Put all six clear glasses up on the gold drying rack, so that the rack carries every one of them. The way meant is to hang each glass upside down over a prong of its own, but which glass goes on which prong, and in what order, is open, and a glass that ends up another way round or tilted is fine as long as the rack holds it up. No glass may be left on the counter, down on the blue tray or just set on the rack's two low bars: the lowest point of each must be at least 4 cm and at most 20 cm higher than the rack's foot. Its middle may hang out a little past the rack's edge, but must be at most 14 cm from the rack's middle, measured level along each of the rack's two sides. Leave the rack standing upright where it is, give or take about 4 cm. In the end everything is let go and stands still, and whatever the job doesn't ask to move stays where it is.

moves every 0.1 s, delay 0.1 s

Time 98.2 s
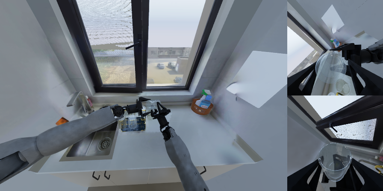C535 R522591362458433562446573542066e574653227 L518590356596501526520561423077e383587270 E500536

L500499500500500500482
L500501499500500500482
L501501499500500500491
L501501499500500500491
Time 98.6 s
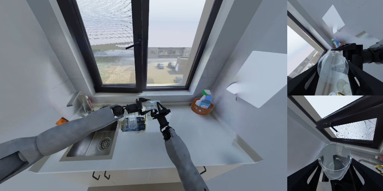C535 R522591361458433561446573542066e574653227 L518589356596501527521561424065e383587270 E500536

L500501500500500500491
hold
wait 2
R500500500500500500525
R500500500500500500525
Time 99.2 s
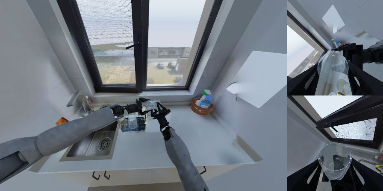C535 R522591361458433561446573542069e574653227 L518590356596501527521561424065e383587270 E500536

R499501500500500500518
R498503500 L500493502
R499502500 L500492502
R499503500 L499494502
